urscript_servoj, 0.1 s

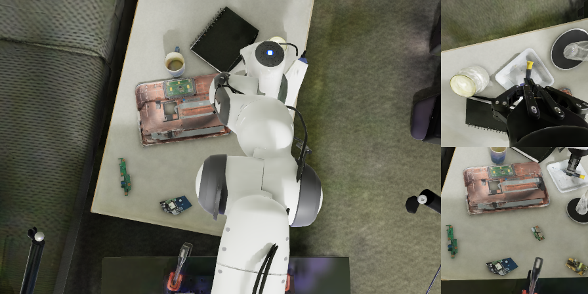R joints -8 87 1 -65 0 153 -77, 643 -93 44, -1 -1 -100, -92 39 0, 10. Camera 265 20 1470, 15 0 -99, 0 -100 0
servoj([-0.1479, 1.5186, 0.0111, -1.1337, -0.0085, 2.6657, -1.3370])
rq_move(226)

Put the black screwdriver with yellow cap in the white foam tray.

servoj([-0.1617, 1.5777, 0.0222, -1.0506, -0.0127, 2.6483, -1.3686])
rq_move(255)
